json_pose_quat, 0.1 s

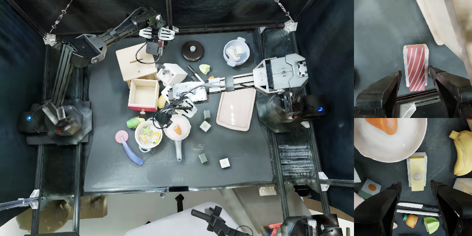R 27 -31 80, 6 -5 -100, 72 70 1, 40. L 348 54 33, -3 2 -100, 22 98 1, 40. Camera -235 -3 981, 23 -1 -97, -6 -100 -1
{"right": {"position": [0.027, -0.031, 0.080], "rotation": [0.039, 0.388, 0.921, -0.013], "gripper": 0.040}, "left": {"position": [0.348, 0.054, 0.033], "rotation": [0.014, -0.109, -0.994, -0.008], "gripper": 0.040}}

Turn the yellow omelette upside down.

{"right": {"rotation": [0.039, 0.389, 0.921, -0.013]}, "left": {"position": [0.349, 0.054, 0.036], "rotation": [0.012, -0.109, -0.994, -0.007], "gripper": 0.000}}
